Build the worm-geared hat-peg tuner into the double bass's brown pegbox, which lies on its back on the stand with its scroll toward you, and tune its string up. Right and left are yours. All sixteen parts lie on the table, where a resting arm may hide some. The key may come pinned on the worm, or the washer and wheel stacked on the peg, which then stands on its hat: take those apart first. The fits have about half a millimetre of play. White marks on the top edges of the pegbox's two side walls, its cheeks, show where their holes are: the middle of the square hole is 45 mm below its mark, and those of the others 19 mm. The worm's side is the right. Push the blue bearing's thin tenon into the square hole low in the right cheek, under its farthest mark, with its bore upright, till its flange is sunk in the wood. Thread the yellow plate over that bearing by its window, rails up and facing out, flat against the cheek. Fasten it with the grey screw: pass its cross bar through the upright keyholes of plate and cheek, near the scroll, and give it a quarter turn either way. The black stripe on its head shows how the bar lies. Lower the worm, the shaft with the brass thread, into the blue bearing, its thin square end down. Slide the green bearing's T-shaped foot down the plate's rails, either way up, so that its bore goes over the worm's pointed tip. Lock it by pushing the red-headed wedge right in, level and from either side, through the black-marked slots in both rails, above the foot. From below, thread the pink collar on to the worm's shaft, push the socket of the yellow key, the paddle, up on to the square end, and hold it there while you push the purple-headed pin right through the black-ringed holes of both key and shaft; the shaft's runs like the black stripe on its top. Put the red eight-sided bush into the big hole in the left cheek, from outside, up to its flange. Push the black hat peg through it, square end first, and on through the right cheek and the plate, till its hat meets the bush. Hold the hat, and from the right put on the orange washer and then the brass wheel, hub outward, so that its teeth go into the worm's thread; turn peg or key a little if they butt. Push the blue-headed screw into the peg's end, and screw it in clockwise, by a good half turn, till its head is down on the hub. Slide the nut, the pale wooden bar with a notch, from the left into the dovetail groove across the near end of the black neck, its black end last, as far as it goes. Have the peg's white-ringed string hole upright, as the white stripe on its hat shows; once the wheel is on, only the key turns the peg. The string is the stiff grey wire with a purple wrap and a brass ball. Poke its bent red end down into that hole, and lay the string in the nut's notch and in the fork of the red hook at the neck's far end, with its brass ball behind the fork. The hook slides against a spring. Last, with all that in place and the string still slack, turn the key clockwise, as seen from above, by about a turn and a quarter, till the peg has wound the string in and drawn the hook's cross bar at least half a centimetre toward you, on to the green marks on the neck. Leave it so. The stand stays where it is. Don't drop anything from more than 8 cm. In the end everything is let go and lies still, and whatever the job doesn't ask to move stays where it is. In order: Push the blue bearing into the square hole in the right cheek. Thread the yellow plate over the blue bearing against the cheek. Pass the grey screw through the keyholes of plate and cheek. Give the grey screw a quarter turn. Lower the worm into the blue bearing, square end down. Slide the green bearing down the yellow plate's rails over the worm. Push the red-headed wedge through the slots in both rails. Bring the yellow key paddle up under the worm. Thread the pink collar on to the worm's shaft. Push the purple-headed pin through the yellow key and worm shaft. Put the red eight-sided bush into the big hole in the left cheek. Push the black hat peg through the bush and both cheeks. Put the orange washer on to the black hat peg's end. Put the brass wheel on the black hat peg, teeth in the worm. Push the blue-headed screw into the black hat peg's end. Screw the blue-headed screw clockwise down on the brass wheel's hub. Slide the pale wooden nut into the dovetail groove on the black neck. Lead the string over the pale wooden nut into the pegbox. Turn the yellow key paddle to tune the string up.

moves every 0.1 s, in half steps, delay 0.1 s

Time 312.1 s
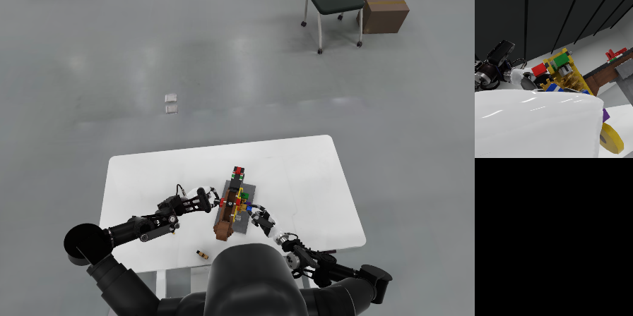C560 R503754337423456547518555582022e599737269 L470754344563576482522504597020e392682287

R497498498442498513490
R498496499443498508490e523386599
R499494502434496510490e516394578
R499492502430496512490e510408556
R505484513438500512488e506420541
